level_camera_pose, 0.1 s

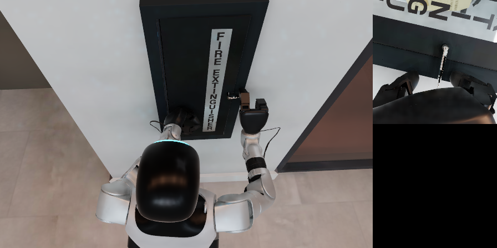R 184 752 551, -14 8 99, -23 -97 4, 44, tips -13 59 135, -14 113 129, -48 46 58. L 36 872 505, 75 66 4, 0 -7 100, 0, tips -1 78 122, 0 84 127, 45 45 60. Camera 1743, 0 86 51, 100 0 0
R546688388486508599477403504044t500500500i500500500m500500500 L509718376575566504500493600000t500500500i500500500m500500500

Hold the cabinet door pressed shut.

R544688388483507598477403503041 L510716377575566506501490599000t500501500
